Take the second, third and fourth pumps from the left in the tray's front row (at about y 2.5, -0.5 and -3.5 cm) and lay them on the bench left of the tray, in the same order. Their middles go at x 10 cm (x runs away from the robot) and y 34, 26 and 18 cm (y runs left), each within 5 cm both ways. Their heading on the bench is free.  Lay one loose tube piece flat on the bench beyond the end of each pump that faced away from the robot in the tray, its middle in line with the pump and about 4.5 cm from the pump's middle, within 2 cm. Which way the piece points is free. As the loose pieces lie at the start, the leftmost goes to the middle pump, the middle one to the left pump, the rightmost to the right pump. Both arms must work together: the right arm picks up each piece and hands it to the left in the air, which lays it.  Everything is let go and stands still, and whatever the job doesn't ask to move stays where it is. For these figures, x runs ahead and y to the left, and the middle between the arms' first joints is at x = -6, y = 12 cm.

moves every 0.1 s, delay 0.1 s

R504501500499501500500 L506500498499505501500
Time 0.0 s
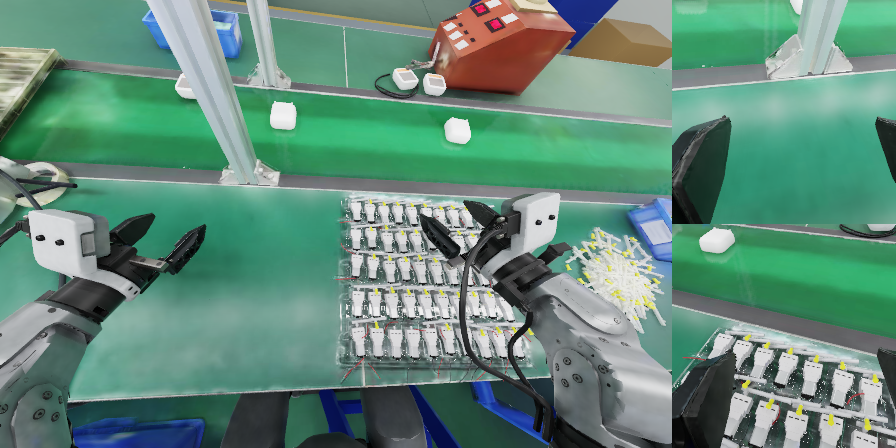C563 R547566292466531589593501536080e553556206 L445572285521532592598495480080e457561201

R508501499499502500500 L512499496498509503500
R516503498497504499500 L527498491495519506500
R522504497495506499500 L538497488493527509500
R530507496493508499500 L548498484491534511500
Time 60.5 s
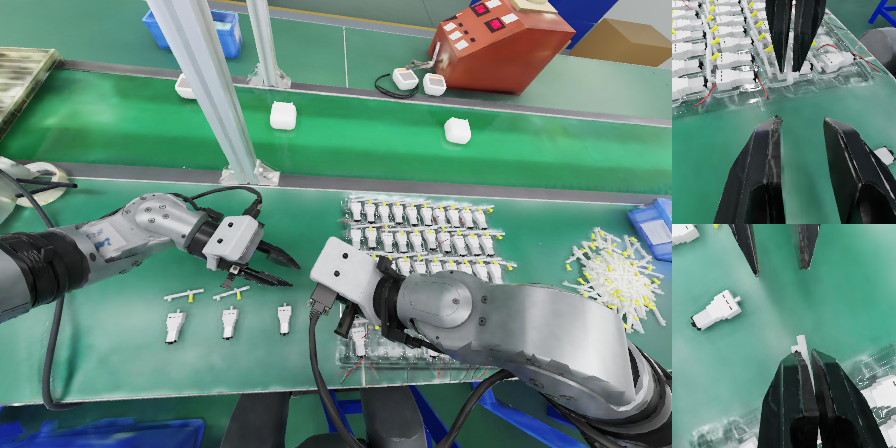C563 R501580264444578526540499591004e563547233 L491578267587541473471498404022e439530245

R498499500 L500498504
R498499500 L499499502
L499499501
hold
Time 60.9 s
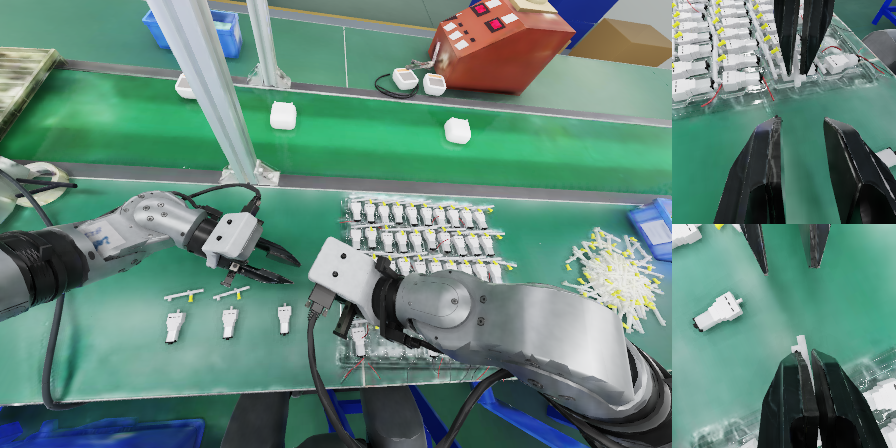C563 R501580264443578526540499592004e563547233 L491578267588541474472499404022e439530245

hold
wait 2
L507502498
L513505496500501500500
L519508493499503501500
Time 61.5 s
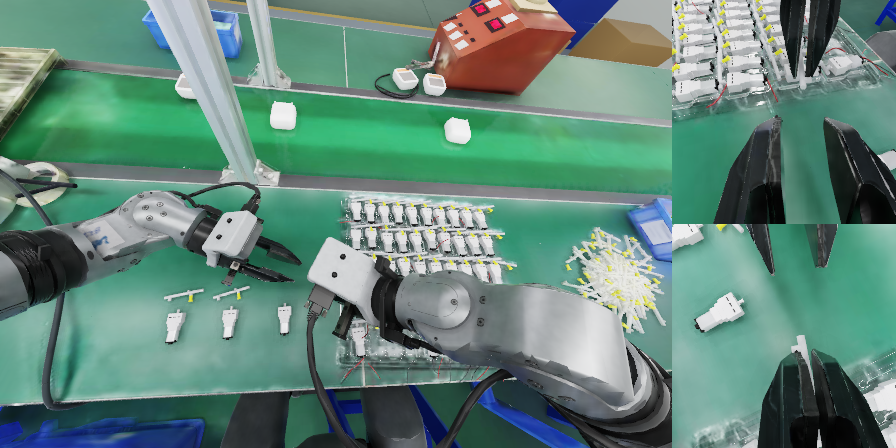C563 R501579264443578526540499592004e563547233 L493578268588540475473500404022e439530245

L521510491499504501500
L517510492
L514509493
L508507494499501501492
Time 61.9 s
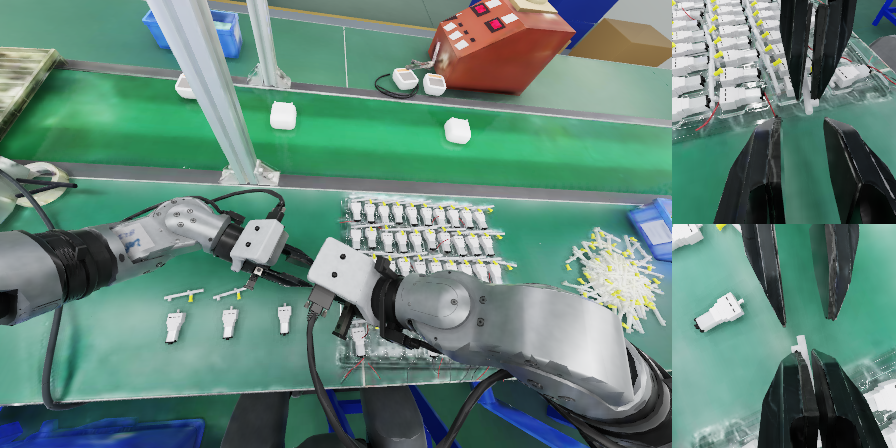C563 R501580264443578526540499592004e563547233 L499580266588540473471500404022e442531247

L504505495499501501492
L501503496499501501481
L501503496499501501485
R499500498 L501503498
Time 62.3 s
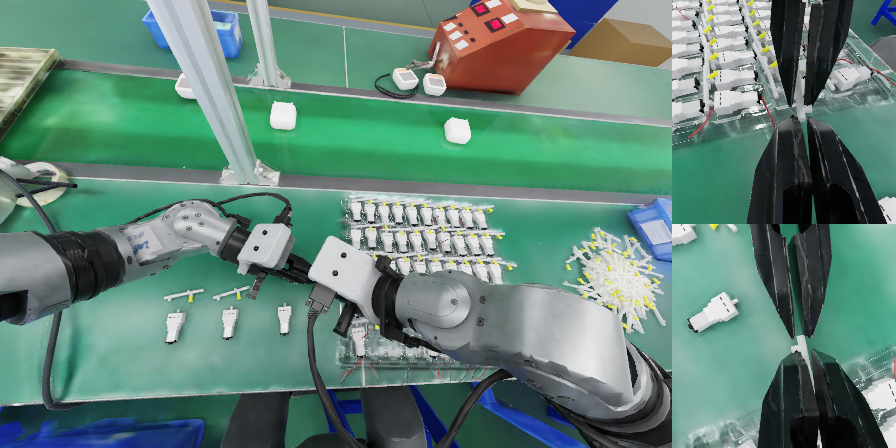C563 R501580264444578527540497591004e563547233 L500581266587540472470499405004e442532247

R499500498 L500503498
R499499498 L500502498
L500502498
L500502499
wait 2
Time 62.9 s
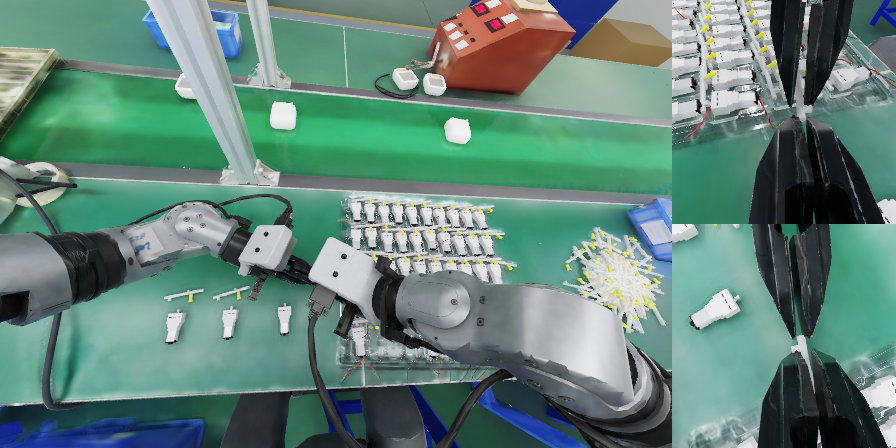C563 R502580264444579526540498592004e563547234 L501581265587540472470498405003e443532247

R498499500
R498499500
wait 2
R499499500500500500515
R499499500500500500515
R501500501500501500510
R507504504500502497500 L501497498
R506504503500502497500 L501498498
